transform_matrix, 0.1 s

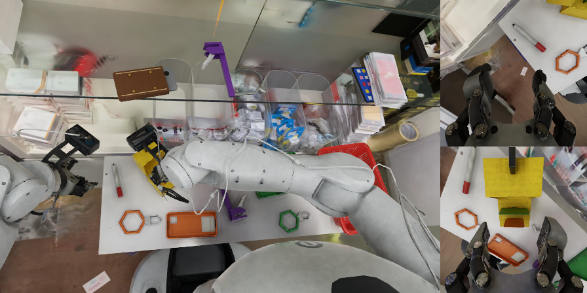R 348 176 117, 23 20 -95, 64 -77 -1, 81. L 324 384 126, 29 -23 -93, -62 -79 0, 62. Camera 139 197 855, 34 -23 -91, -7 -97 22
right matrix: 0.732 0.642 0.227 0.348 0.610 -0.767 0.200 0.176 0.302 -0.008 -0.953 0.117; gripper: 0.081
left matrix: 0.731 -0.617 0.292 0.324 -0.573 -0.787 -0.227 0.384 0.370 -0.001 -0.929 0.126; gripper: 0.062

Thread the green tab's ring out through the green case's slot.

right matrix: 0.730 0.641 0.235 0.350 0.611 -0.767 0.196 0.176 0.306 0.001 -0.952 0.118; gripper: 0.082
left matrix: 0.733 -0.615 0.291 0.324 -0.572 -0.788 -0.226 0.384 0.369 -0.001 -0.930 0.126
